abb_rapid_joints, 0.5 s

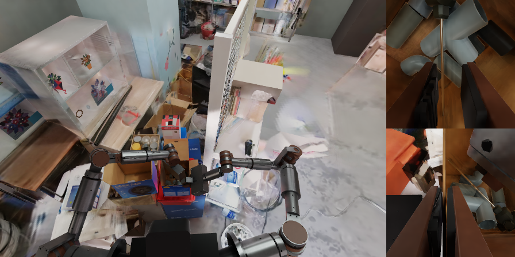R joints -15 57 18 -111 81 55 -1, 334 -38 433, 4 72 -69, 100 -2 3, 3. L joints -28 96 35 -73 -138 64 -23, 407 20 382, -9 -5 -99, -73 -67 10, 15. Camera -72 -57 1453, 62 -4 -78, -6 -100 0
T_ROB_R: MoveAbsJ [-14.8,57.5,17.6,-111.4,80.7,55.3,-1.2], vmax, fine, tool0;
T_ROB_R: g_MoveTo 3.0;
T_ROB_L: MoveAbsJ [-27.8,95.7,35.1,-73.4,-138.0,64.1,-23.3], vmax, fine, tool0;
T_ROB_L: g_MoveTo 14.9;

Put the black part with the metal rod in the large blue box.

T_ROB_R: g_MoveTo 0.0;
T_ROB_L: MoveAbsJ [-24.3,98.4,35.7,-70.6,-134.4,68.2,-24.9], vmax, fine, tool0;
T_ROB_L: g_MoveTo 13.6;
